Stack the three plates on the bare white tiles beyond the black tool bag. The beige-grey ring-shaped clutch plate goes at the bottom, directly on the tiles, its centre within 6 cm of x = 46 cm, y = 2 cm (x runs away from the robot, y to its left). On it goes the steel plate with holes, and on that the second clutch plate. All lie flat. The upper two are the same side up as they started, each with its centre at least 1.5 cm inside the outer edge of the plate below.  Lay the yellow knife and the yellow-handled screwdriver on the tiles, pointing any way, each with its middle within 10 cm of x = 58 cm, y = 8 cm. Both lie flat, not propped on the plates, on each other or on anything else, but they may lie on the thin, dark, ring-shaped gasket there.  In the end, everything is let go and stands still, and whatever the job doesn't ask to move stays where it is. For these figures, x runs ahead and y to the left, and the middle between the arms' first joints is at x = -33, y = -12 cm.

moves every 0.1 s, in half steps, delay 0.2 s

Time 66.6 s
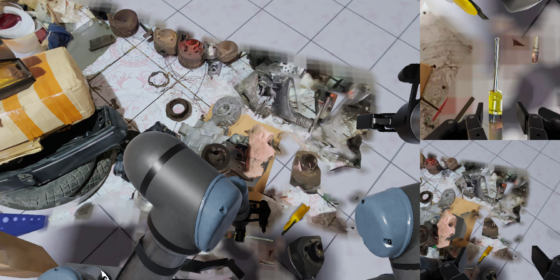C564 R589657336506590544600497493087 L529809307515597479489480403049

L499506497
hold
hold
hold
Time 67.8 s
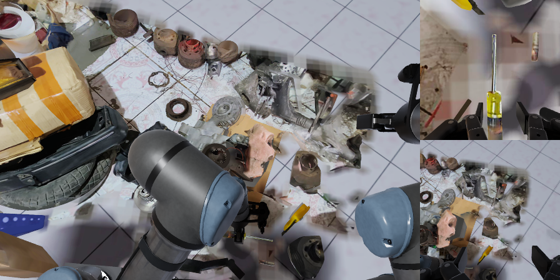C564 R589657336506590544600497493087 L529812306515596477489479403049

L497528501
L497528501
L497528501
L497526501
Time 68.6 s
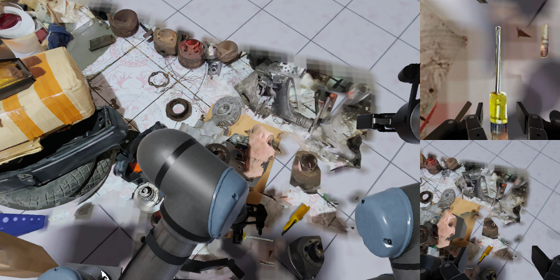C564 R589657336506590544600497493087 L528818306515596477489479403049

L500502500502500501460
L500502500502500501460
hold
L500500500500500500464
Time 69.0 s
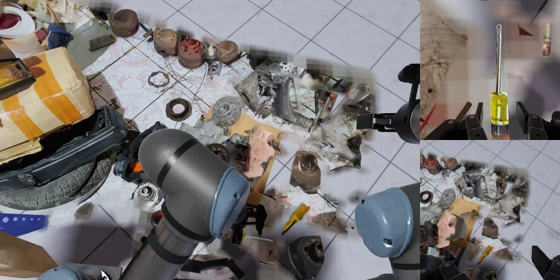C564 R589657336506590544600497493087 L528818306515596477489479403036

L500500500500500500477
L500500500500500500477
L500500500500500500477
hold
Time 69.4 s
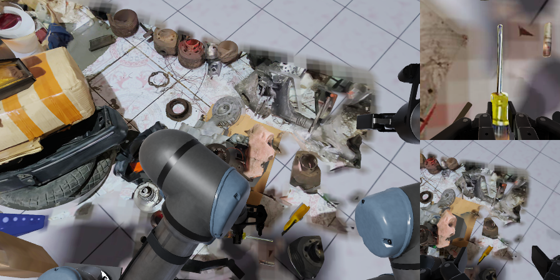C564 R589657336506590544600497493087 L528818306514596478489479403023

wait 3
L500492500
L500484500
L500474500
L500468500
L500464500
L500464500
L500472500
L499480502
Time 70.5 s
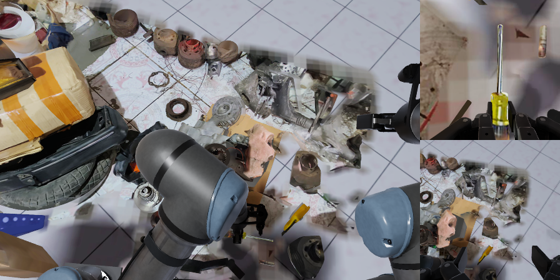C564 R589657336506590544600497493087 L528815306514596478489479403023

L499488502
L499492502
L502494501
L502496501
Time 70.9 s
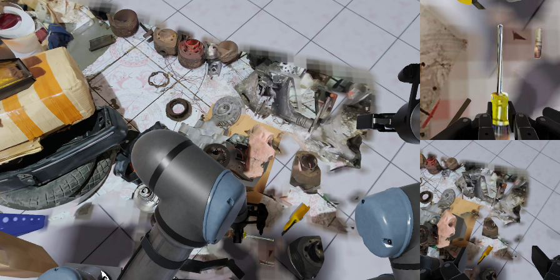C564 R589657336506590544600497493087 L528813306514596478489479403023

hold
hold
hold
hold
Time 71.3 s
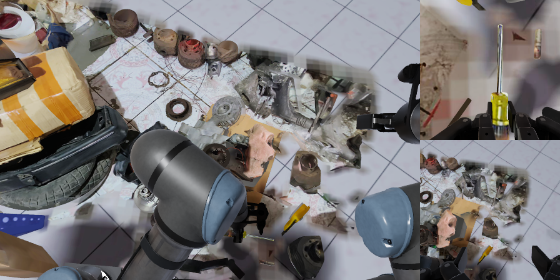C564 R589657336506590544600497493087 L528812306514596478489479403023

hold
L497492503
L490470513506494505490
L478436525515488511490
L460394539525480518490
L441352548535472525490
L420316554545464527490
L399286553553456529490
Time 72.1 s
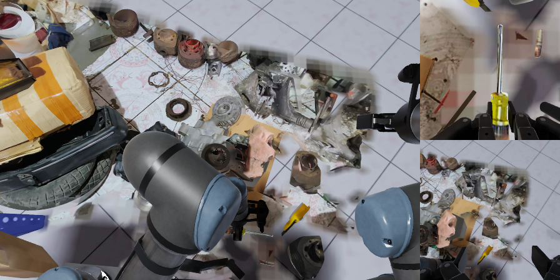C564 R589657336506590544600497493087 L525803310510598485495486401023

L381266549560450527490
L403316535548460520490
L390312529552456517490
L379312519555454514490
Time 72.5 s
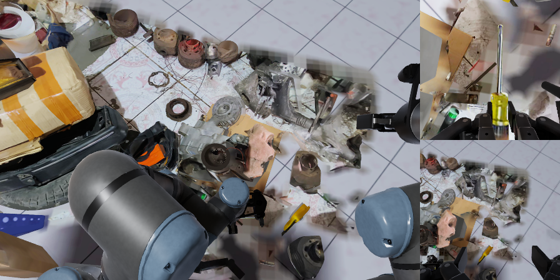C564 R589657336506590544600497493087 L512775317498599510515511402023

L366306514558452513490
L360308508559452510490
L365326502557454506490
L382356499549462503490
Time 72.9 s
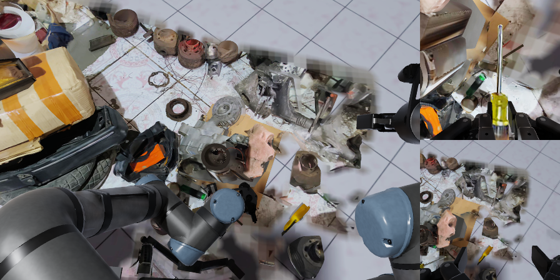C564 R589657336506590544600497493087 L499755319490595529530531410023

L409394496537472501490
L440432497524482500490
L464462497515490500490
L481482498508494502490
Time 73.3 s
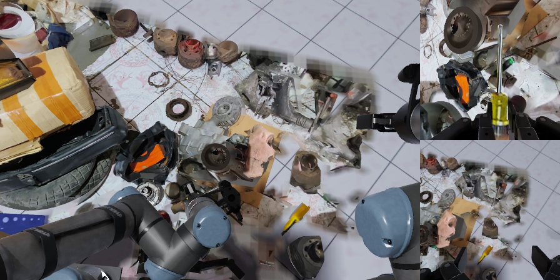C564 R589657336506590544600497493087 L486738319483588545542548423023

L492492498
L496498500
hold
hold
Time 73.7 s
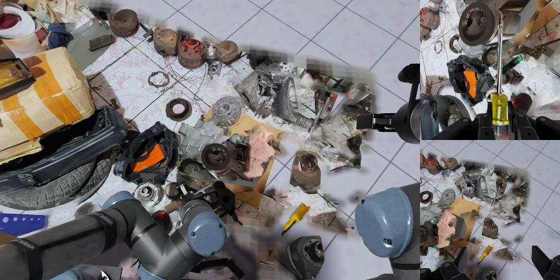C564 R589657336506590544600497493087 L484736318482586547544550426023

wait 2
L502500521498490499490
L504496577497466497490
L500494654496432494490
L483496730496400494490
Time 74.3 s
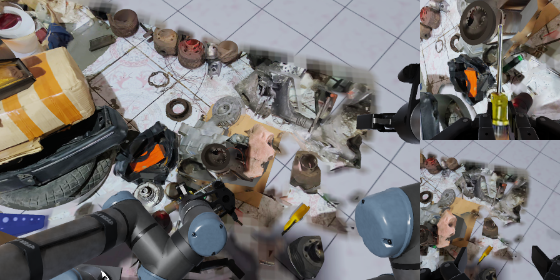C564 R589657336506590544600497493087 L484736322479586546548550428023

L481498700498414495490
L459506730500402496490
L439512725501404498490
L436514697501414498490
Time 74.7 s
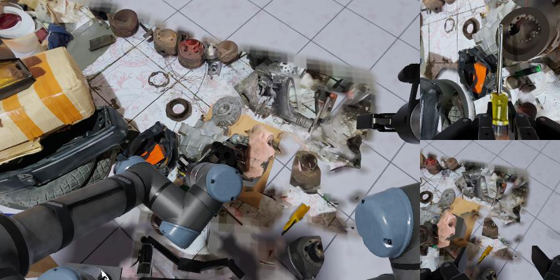C564 R589657336506590544600497493087 L483736343467587536570548447023

L448512643501438498490
L463508591500460500490
L480506548500480500490
L491502524500490500490
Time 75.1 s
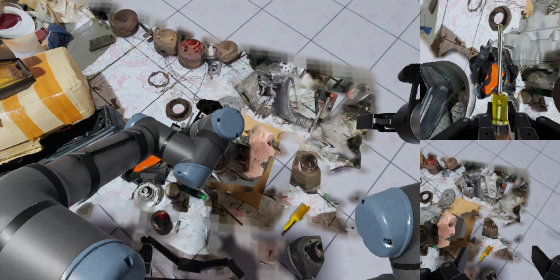C564 R589657336506590544600497493087 L476737365458587524583548473023

L495502511
L498500505
hold
hold
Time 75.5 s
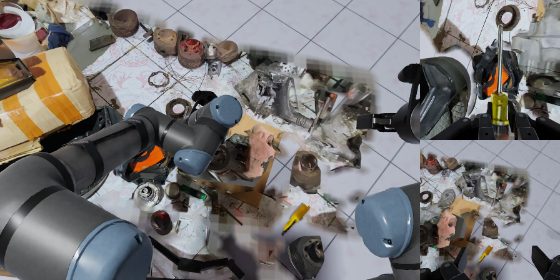C564 R589657336506590544600497493087 L475737368457587522585548476023

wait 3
L503500503503498499490
L508504521503492497490
L515508549508484493490
L524516582512472488490
L530526617518460484490
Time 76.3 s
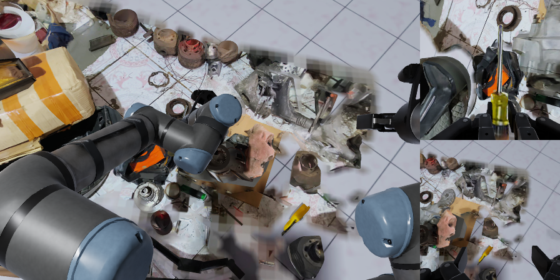C564 R589657336506590544600497493087 L475738369457587522585547478023

L535536650523448480490
L536550681527438475490
L535564707531428470490
L529580729533420467490
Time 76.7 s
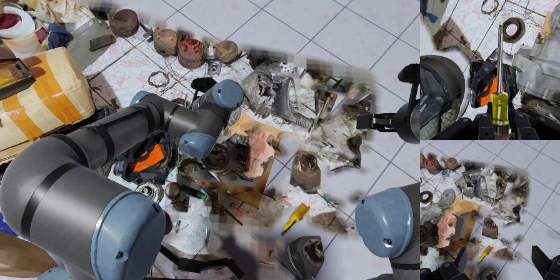C564 R589657336506590544600497493087 L479741384459589522591542497023

L521596743534412465490
L512580690526430472490
L503592695527426470490
L494606700529422469490
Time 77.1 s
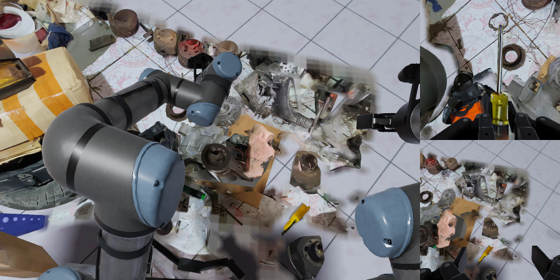C564 R589657336506590544600497493087 L482750411465591521590528533023

L484626717531414466490
L483604672526430472490
L473618675526426472490
L462630674527422470490
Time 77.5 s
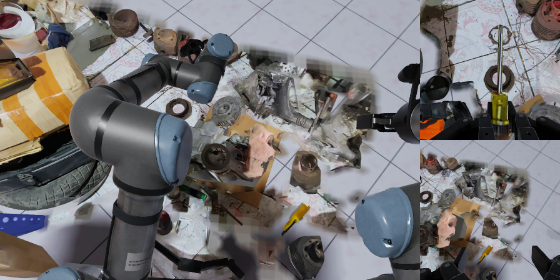C564 R589657336506590544600497493087 L482763435470593521577511562023

L451646680528416467490
L440660679529412465490
L432664667529412465490
L429660650527416466490
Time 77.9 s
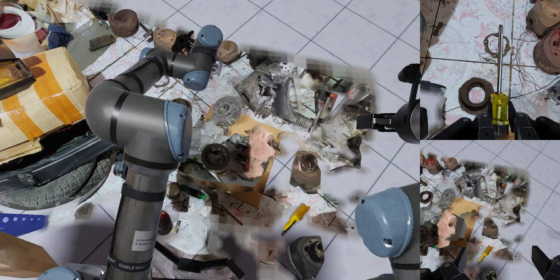C564 R589657336506590544600497493087 L477778456474594523554495584023

L428652628523422469490
L431636607521430472490
L439618584518440475490
L449596564514452480490
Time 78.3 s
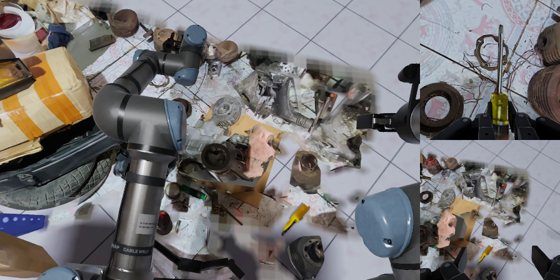C564 R589657336506590544600497493087 L468799475479595525517478596023

L462570544511464485490
L475546526506478492490
L484526515504486495490
L492514507501494498490
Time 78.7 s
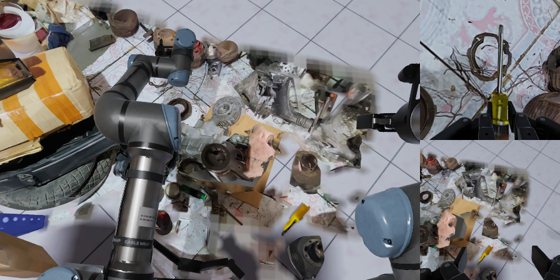C564 R589657336506590544600497493087 L463808481482595526499473596023

L497508503
L499504502
L500504500
hold
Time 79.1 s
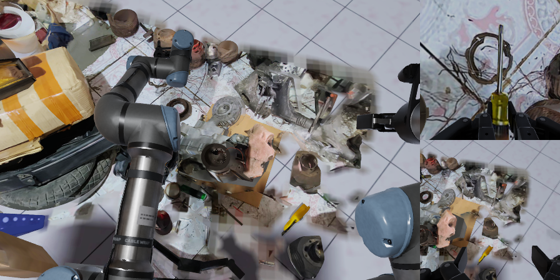C564 R589657336506590544600497493087 L463809482482595526497473596023

hold
hold
hold
hold
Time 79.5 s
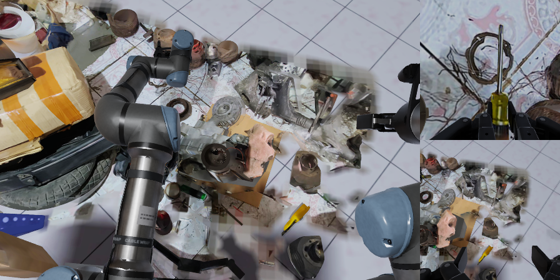C564 R589657336506590544600497493087 L462810482482595526497473596023

hold
L500510500
L500522500
L500534500
L499540502
L500534500
L500528500
L500524500
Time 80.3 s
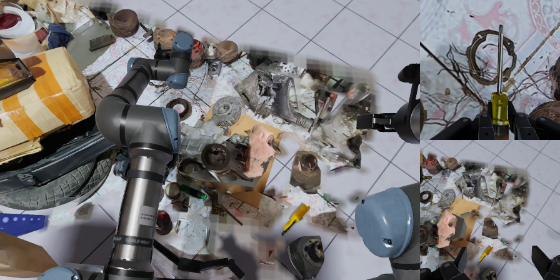C564 R589657336506590544600497493087 L462814482482595526497473596023

L499524502
L499524502
L499518502
L499512502
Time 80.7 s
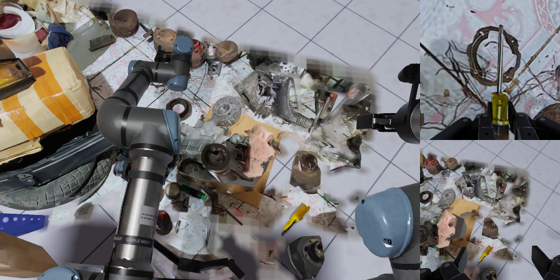C564 R589657336506590544600497493087 L462817482482595526497473596023

L500506500500500500525
L500502500500500500525
L500500500500500500525
L500500500500500500525
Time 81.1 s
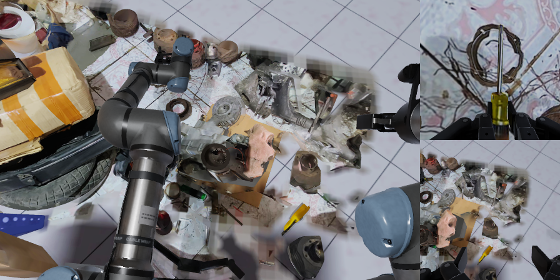C564 R589657336506590544600497493087 L462818482482595526497473596023

L500500500500500500521
L500500500500500500505
hold
hold
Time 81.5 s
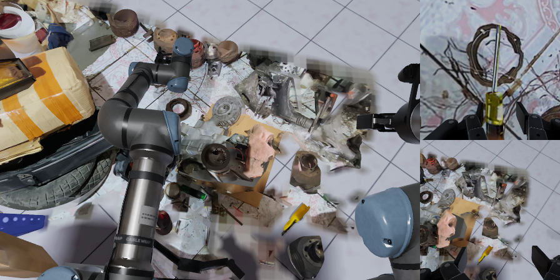C564 R589657336506590544600497493087 L462818482482595526497473596048

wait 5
L500490500
L500482500
L500472500
L501464503
L501460503
L500460500
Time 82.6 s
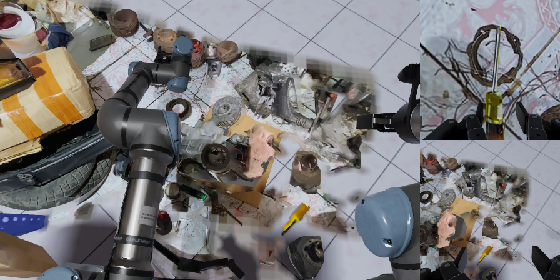C564 R589657336506590544600497493087 L462816482482595526497473596048

L500458500
L500458500
L500466500
L500476500
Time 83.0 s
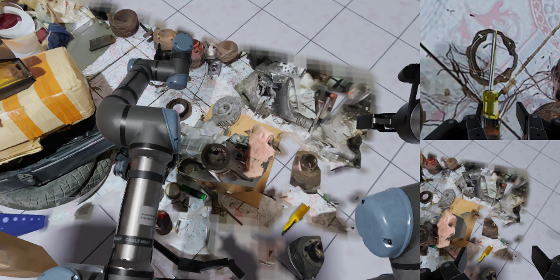C564 R589657336506590544600497493087 L462812482482595526497473596048

L500484500
L500490500
L500494500
L502496501
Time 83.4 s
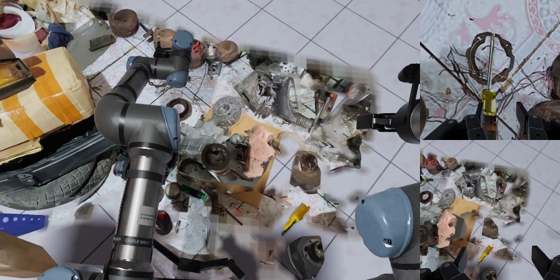C564 R589657336506590544600497493087 L462810482482595526497473596048

L502498501
L502498501
L502500501
L501500503
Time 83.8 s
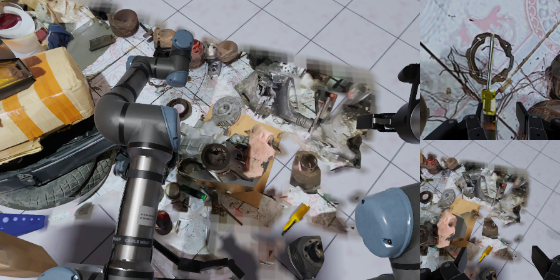C564 R589657336506590544600497493087 L462809482482595526497473596048

L506496501
L520488496502508501500
L543476489502516505500
L568458481502528510500
L599438471504542515500
L627418457504554520500
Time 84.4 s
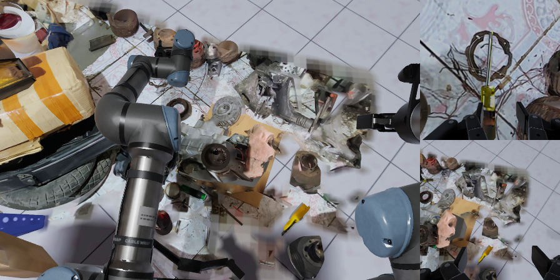C564 R589657336506590544600497493087 L467806481482594528503472596048

L655400441505564522500
L676382422505574527500
L694368402506584531500
L654394419505566527500
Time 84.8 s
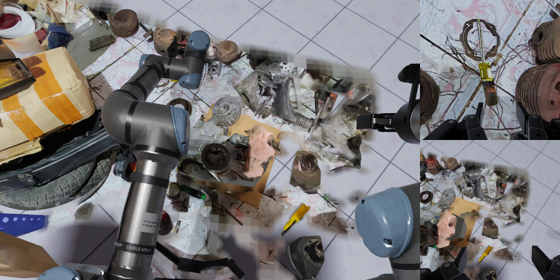C564 R589657336506590544600497493087 L484795475481592534530472591048

L661386402506572529500
L670376382507578532500
L689358351509590537500
L651384376507572532500
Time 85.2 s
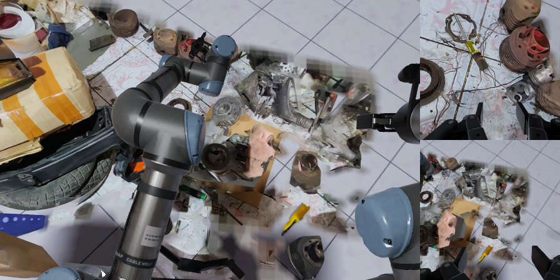C564 R589657336506590544600497493087 L505780463482589543560475576048

L655376353510578535500
L655368329510582540500
L621394360509566533500
L628382330512574536500
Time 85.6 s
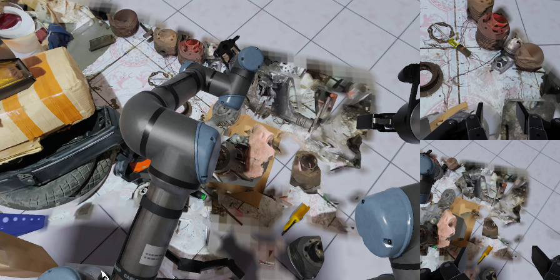C564 R589657336506590544600497493087 L523767448485585550582482555048

L628372308512580541500
L599398341511566534500
L601386313513572539500
L595382293516578542500
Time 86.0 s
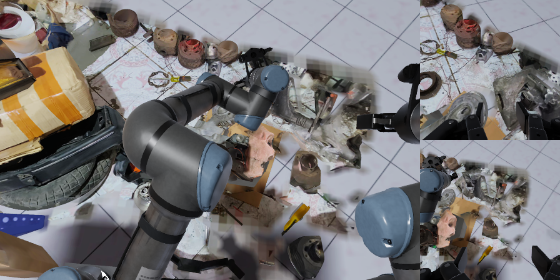C564 R589657336506590544600497493087 L539752428489580558597495525048

L571406330513562534500
L569398307516568538500
L558394291518570541500
L550388270521576545500
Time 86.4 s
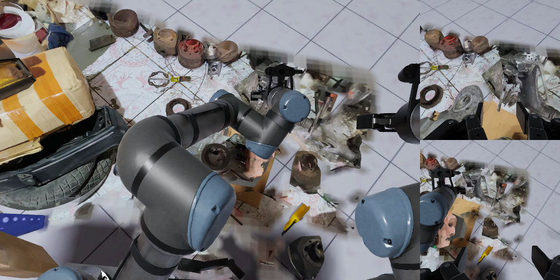C564 R589657336506590544600497493087 L550737403496575566599511493048

L534412315516562536500
L523414310518562537500
L511418312520560538500
L502418303521562540500
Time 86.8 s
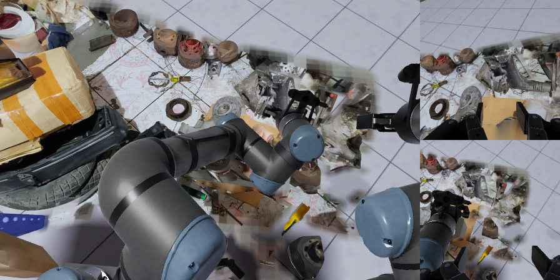C564 R589657336506590544600497493087 L555726381503570571592527470048

L493420303522560539500
L484428314522556539500
L479438334520550533500
L476448361518542528500
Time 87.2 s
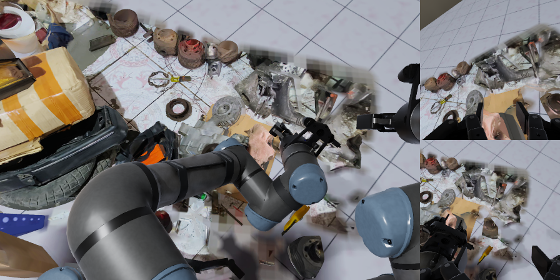C564 R589657336506590544600497493087 L556716358511565575576544452048

L476460390516534523500
L481474421512524517500
L486484449508516512500
L491492472504508506500
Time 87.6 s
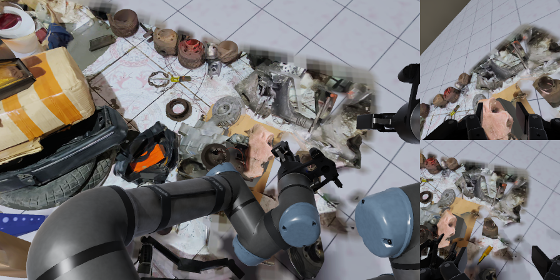C564 R589657336506590544600497493087 L553710341517560578561556443048

L493498486
L496500494
L497502497
hold
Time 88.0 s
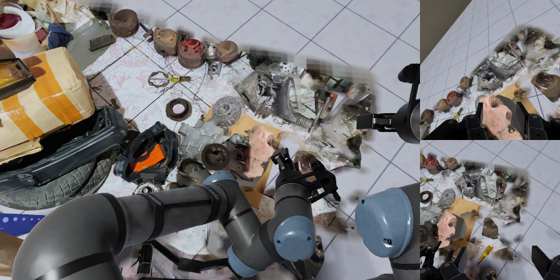C564 R589657336506590544600497493087 L553709339518560578558558443048

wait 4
L508514502498500499500
L531554505491502496500
L564616509481502489500
L595688513468502483500
L618762510456500476500
